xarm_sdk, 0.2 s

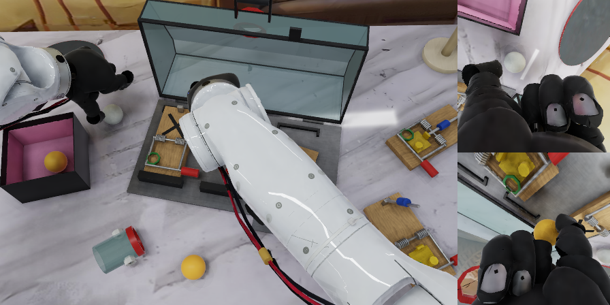R 571 49 69, 0 0 -100, -98 18 0, 36, tips -61 -106 192, -48 -153 203, -50 -116 104, -25 -109 113, -14 -107 107. L 611 263 73, 0 0 -100, 94 -34 0, 55, tips -34 104 213, -19 165 217, -23 116 122, -2 109 119, 11 106 111. Camera 158 -5 698, 47 4 -88, 2 -100 -4
right.set_servo_cartesian([571.4, 48.8, 68.9, 179.8, 0.2, -100.2])
right.set_gripper_position(330)
right.move_thumb(-61.4, -106.2, 191.9)
right.move_index(-48.1, -153.0, 202.8)
right.move_middle(-49.7, -115.8, 103.7)
right.move_ring(-25.4, -108.6, 112.8)
right.move_little(-14.1, -106.5, 107.5)
left.set_servo_cartesian([611.1, 263.0, 73.4, -179.9, -0.2, 69.9])
left.set_gripper_position(493)
left.move_thumb(-34.2, 103.8, 212.9)
left.move_index(-19.1, 164.5, 216.6)
left.move_middle(-23.3, 116.2, 121.6)
left.move_ring(-2.4, 109.4, 119.2)
left.move_little(11.2, 106.1, 111.4)

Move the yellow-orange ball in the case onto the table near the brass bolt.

right.set_servo_cartesian([536.8, 40.4, 79.7, 179.7, 0.2, -100.0])
right.set_gripper_position(255)
right.move_thumb(-61.6, -106.3, 191.8)
right.move_index(-48.4, -153.5, 203.0)
left.set_gripper_position(523)
left.move_thumb(-33.6, 104.3, 212.9)
left.move_index(-18.5, 163.7, 216.3)
